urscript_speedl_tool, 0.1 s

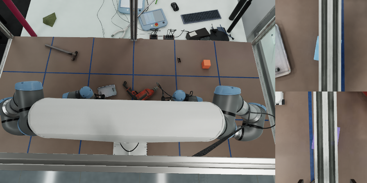R 291 1466 428, 0 100 0, 3 0 100, 75. L -308 1465 448, 0 100 0, -3 0 -100, 75. Camera 1598, 2 93 36, 100 -2 0

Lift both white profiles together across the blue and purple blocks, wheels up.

speedl(in_tool([-0.002, 0.002, -0.035, 0.00, 0.00, 0.00]), a=5) # right
rq_move(36) # right
speedl(in_tool([0.004, 0.001, -0.036, 0.00, 0.00, 0.00]), a=5) # left
rq_move(37) # left
